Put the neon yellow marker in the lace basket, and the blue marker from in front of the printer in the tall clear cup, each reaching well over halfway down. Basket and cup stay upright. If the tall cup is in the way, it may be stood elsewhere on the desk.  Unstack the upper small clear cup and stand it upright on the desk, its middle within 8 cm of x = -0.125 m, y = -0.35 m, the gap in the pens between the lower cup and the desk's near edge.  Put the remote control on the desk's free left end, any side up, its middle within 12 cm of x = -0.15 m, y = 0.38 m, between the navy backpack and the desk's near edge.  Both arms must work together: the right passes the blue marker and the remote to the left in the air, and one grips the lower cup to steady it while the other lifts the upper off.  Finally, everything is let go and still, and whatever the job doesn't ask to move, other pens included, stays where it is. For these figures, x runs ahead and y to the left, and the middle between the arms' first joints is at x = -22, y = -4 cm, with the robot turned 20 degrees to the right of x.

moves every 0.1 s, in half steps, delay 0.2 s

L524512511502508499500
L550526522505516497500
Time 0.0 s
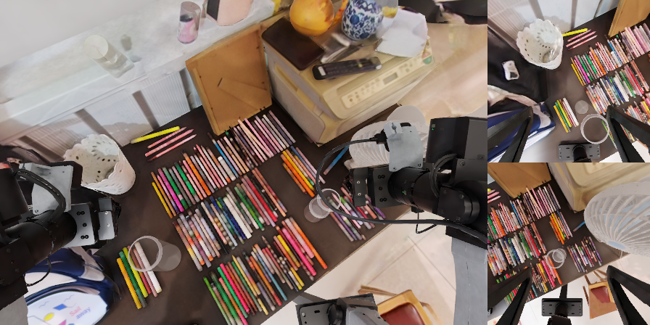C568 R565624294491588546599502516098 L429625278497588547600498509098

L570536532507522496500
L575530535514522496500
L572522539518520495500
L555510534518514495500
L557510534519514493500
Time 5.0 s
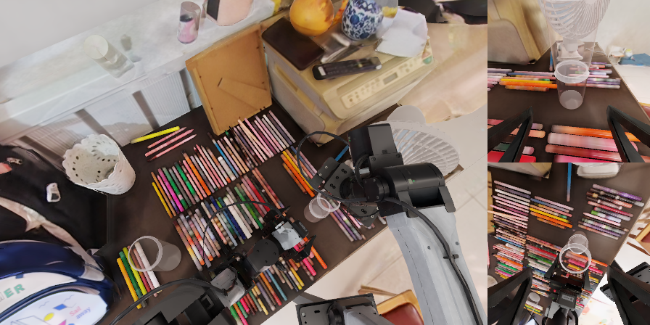C568 R554648292495597523577518439098 L542684284576528559561501421098

R502510492495500496500 L512480508506500493500
R502510492495500496500 L510482507506500493500
R502510492495500496500 L510482507506500493500
R502508492495500496500 L510482507506500493500
R502508492495500496500 L510482507506500493500
R504508493495502496500 L510484507506500493500
R504508493495502496500 L507486506504500495500
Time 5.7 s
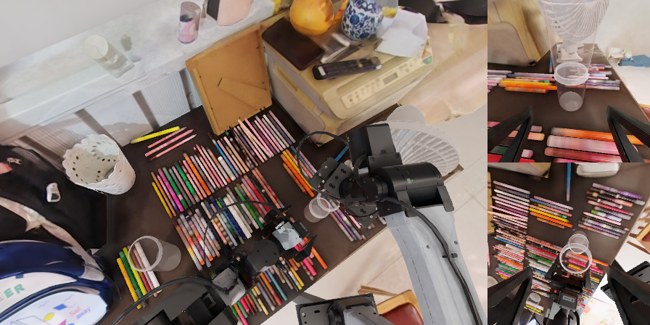C568 R554648292495597523577518439098 L543683284576527559561501421098

R504508493495502496500 L505492504
R504508493495500496500 L505492504
R504508493495500496500 L505492504
R504508493495500496500 L505492504
R504506493 L505492504
R504506493 L505492504
R504506493 L505494504
R504504493 L504496501
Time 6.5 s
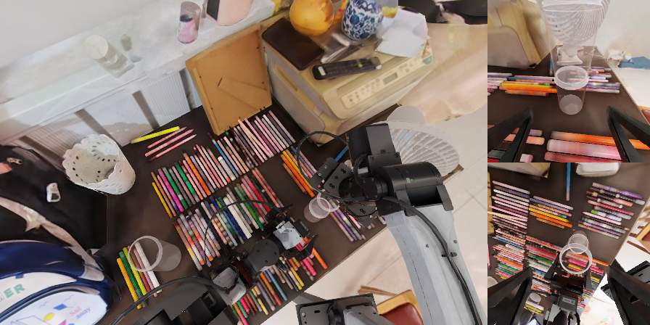C568 R554648292495597523577518438098 L543682285576525560561501421098

R504504493
R504504493
R504504493
R504504493
R502504492
R502504494
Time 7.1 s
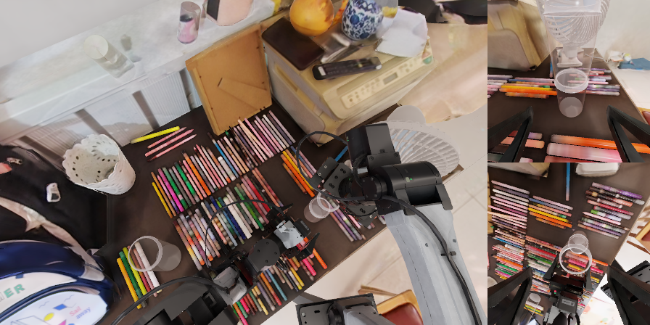C568 R554648292496597522577517438098 L544681285576524560561501421098

R501502496
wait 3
R501510498496500499500 L507502506502500499500
R501520498492500498500 L515504513503500497500
R501536498486500498500 L527508522506500493500
R501546498482500497500 L534506526509500490500
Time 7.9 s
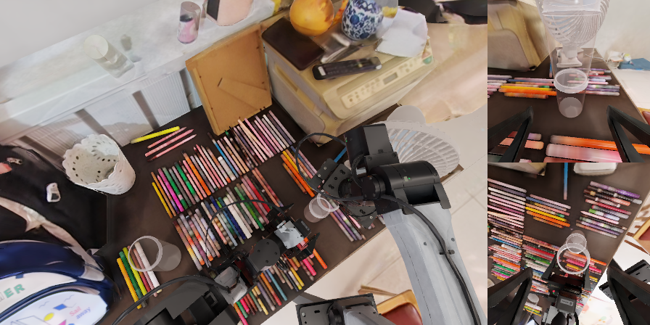C568 R554651291497598519577514438098 L545682286577523560561501421098

R500546500482500497500 L536504527510500488500
R500540500486500498500 L531498523510500488500
R499530502490500499500 L526492520509500490500
R499518504 L515490514507498491500
R499514504496500499500 L511492511506500493500
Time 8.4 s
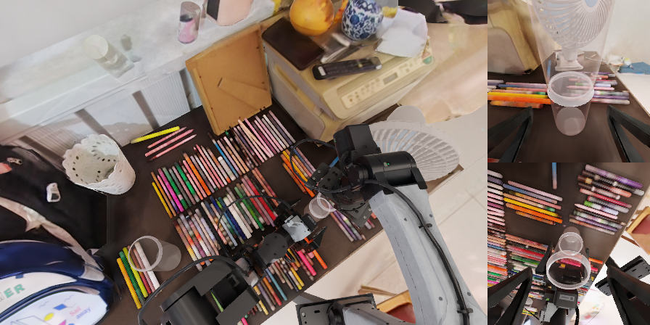C568 R555659291499600507577505437098 L552685291578516561561501421098

R499514504496500499500 L510498509504500495500
R499518504494500500500 L511502511
R499520502494500500500 L513502512503500497500
R499520502494500500500 L513502512504500495500
R499516502 L510504509
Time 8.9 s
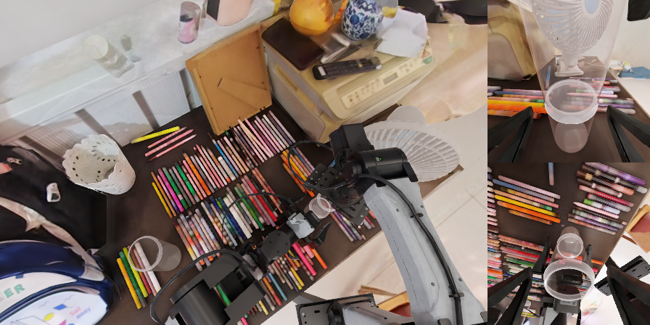C568 R554662291500600503577502437098 L554684293578513561561501421098

R499510504 L505504505
R499506502
hold
hold
hold
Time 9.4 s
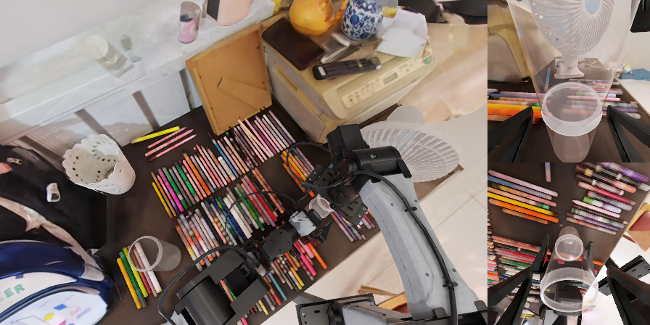C568 R554664291500600501577501437098 L556685294578511561561501421098

hold
R499500502500500500495 L500500500500500500495
R498500501500500500495 L500502500500500500495
R498500501500500500494 L500500500500500500494
R499500502500500500494 L500502500500500500494
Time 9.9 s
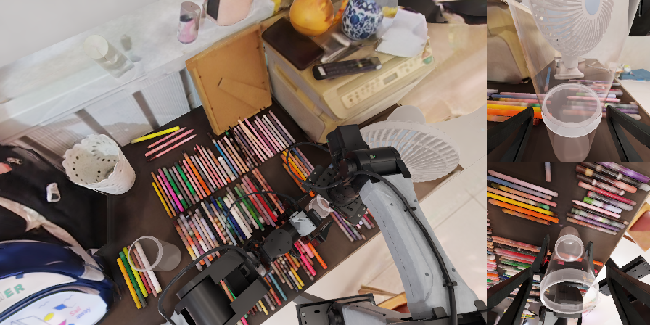C568 R554664291500600501577501437094 L556685294578510561561501421094

R499500502500500500494 L500500500500500500494
R499500502500500500494 L500500500500500500494
R499498502500500500494 L500500500500500500494
R498500501500500500494 L500500500500500500494
R498500501500500500494 L500500500500500500494
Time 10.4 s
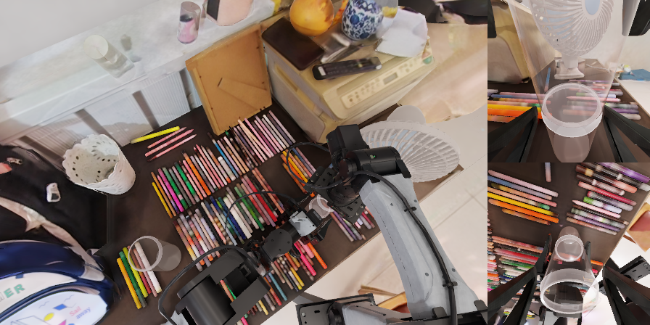C568 R554664291500600501577501437083 L556685294578510561561501421083

R499498502500500500494 L500500500500500500494
R499498502500500500494 L500500500500500500494
R498498501500500500494 L500500500500500500494
R498498501500500500494 L500500500500500500494
R499498502500500500494 L500500500500500500494
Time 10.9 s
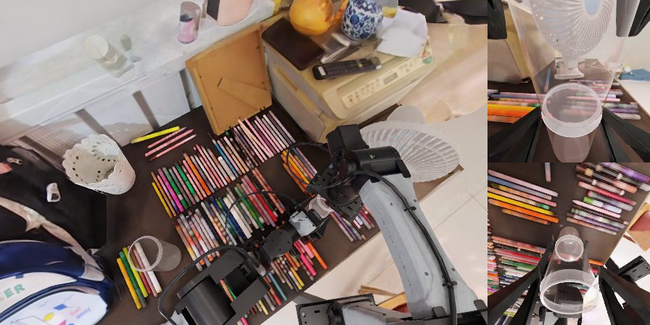C568 R554664291500600501577501437073 L556685294578510561561501421072

R499498502500500500494 L500502500500500500494
R498498501500500500494 L500502500500500500494
R499498502500500500494 L500500500500500500494
R499498502500500500494 L500500500500500500494
R498498501500500500494 L500500500500500500494
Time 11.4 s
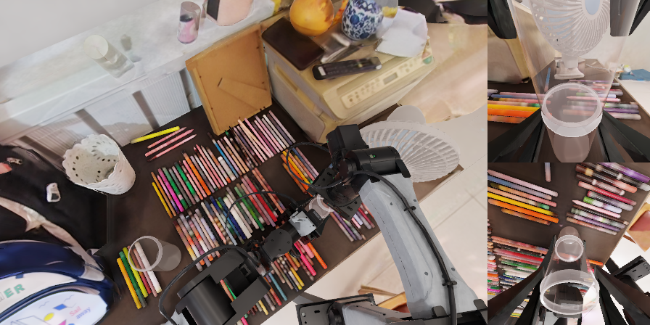C568 R554664291500600501577501437062 L556685294578510561561501421062

R498498501500500500494 L500500500500500500494
R499498502500500500494 L500500500500500500494
R499498502500500500494 L500500500499500502494
R498498501500500500495 L500500500499500502495
R498498501500500500507 L500500500499500502495
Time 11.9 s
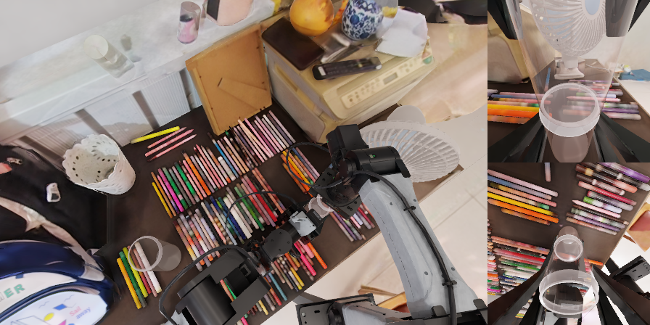C568 R554664291500600501577501437058 L556685294578510561561501421056

R499498502 L500500500499500502507
R498498501
R498484499
R500470500
R513460477
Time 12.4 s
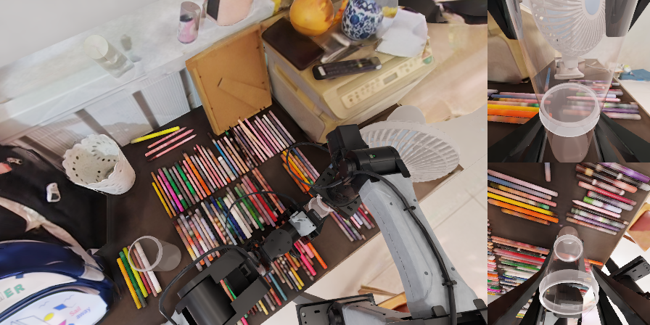C568 R554664291500600501577501437058 L556685294578510561561501421056

R525458453
R537470425
R544478408
R538486415
R534506422
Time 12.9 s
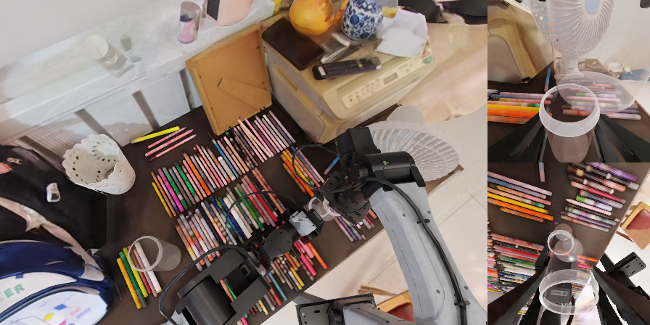C568 R560660282500600502576501435058 L556685294578510561561501421056

R534522429
R529524440
R521538460
R514550479506494500500
R511556489506496500500
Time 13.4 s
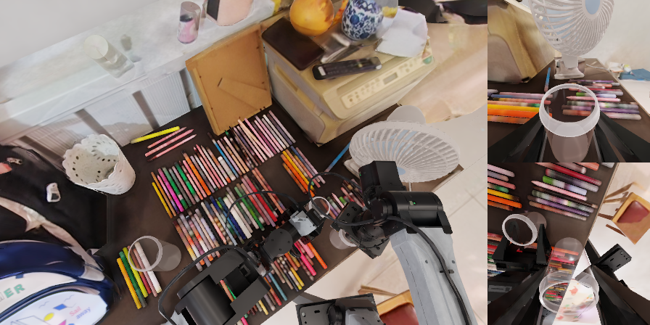C568 R565666269500600498576499435058 L556685294578511561561501421056

R509548498508496500500
R508538508510498501500
R506534510510498501500
R506526510510498501500
R504520509510498501500
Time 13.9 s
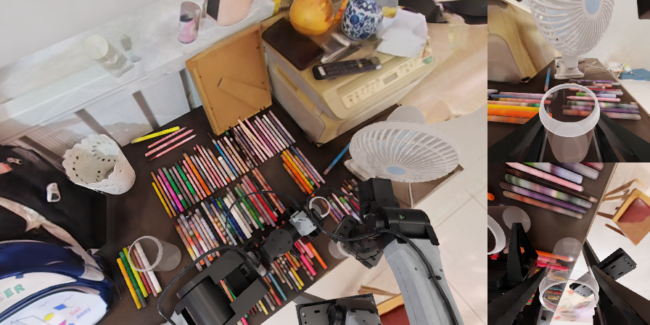C568 R567676266500600497577498436058 L556685294578511561561501421056

R503516511510498501500
R502512509508498500500
R500512508508498500500
R500512508506500500500
R500512506506500500500
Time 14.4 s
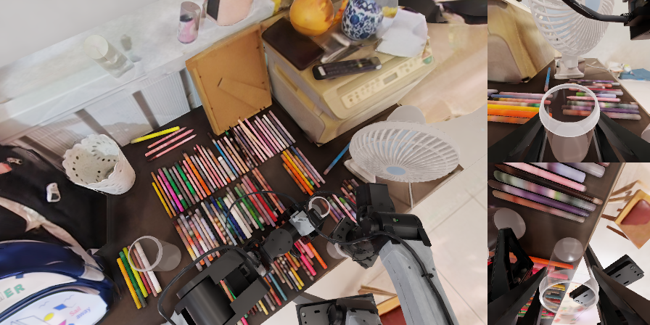C568 R567681266500600498577499437058 L556685294578511561561501421056

R500506506
R500502506
R501498504
R501496504
R501496502
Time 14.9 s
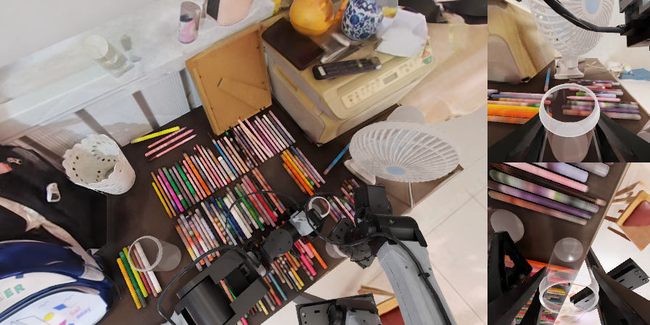C568 R567683267500600500577500437058 L556685294578511561561501421056

R499496502
R499496502
R499496502
R501496502
R501496502
R501496502
R499496502
hold
hold
hold
R500496500
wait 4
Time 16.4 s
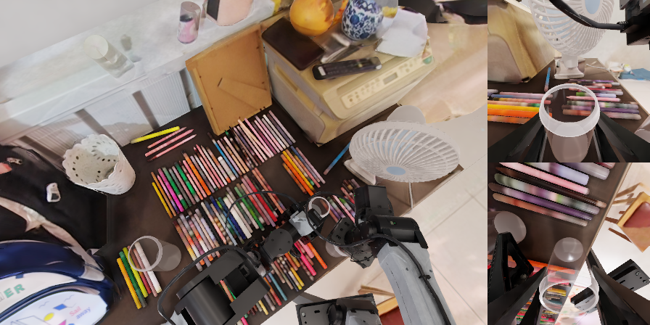C568 R567683267500600501577501437058 L556685294578511561561501421056

R500504500 L500500500501500498519
R500510500 L500500500501500498519
R500518500 L500498500501500498512
R499522502 L501496502
R501516502500500500521 L485488487
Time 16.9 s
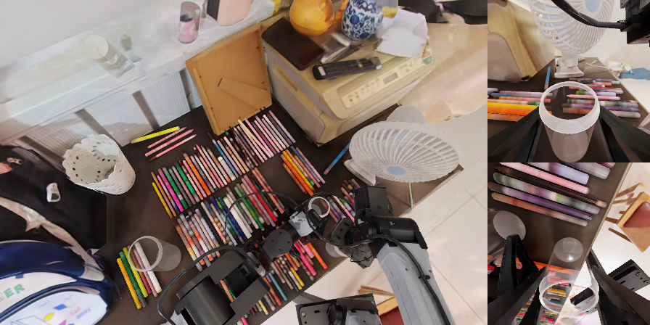C568 R567684266500600501577501437058 L555685294578512561561501421074

R501510504500500500521 L470480475
R501506504500500500512 L450466463503500497500
R499506502 L444442464506498493500
R500506500 L452434472509498490500
R500492500 L449448503508494500500
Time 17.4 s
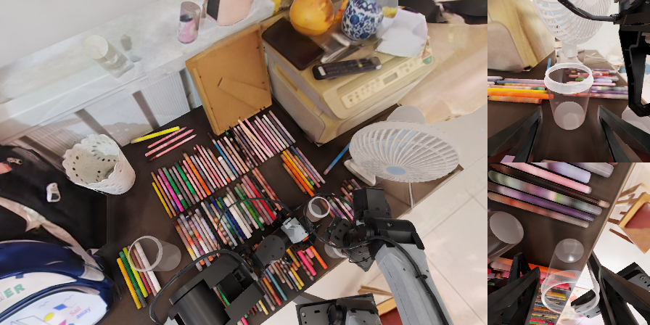C568 R567685267500600502577501437078 L547687287578519560561501421074

R500478500 L443468532507488512500
R500472500 L442486546503486519500
R500452500 L441502554501486527495
R501438498 L443514557497486534495
R501438496 L450520553495488532494
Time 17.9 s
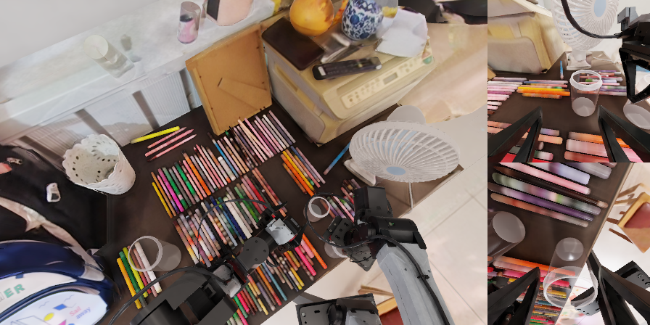C568 R567682267500600502577501437078 L536680291572521566566508426073

R499440504499498498500 L450512561495488534494
R497446510500498494500 L452504568495486534494
R496452513500498492500 L457498565496488530495
R495466532504496487495 L451496565495488532494
R494480544505498483495 L445500564493488533494
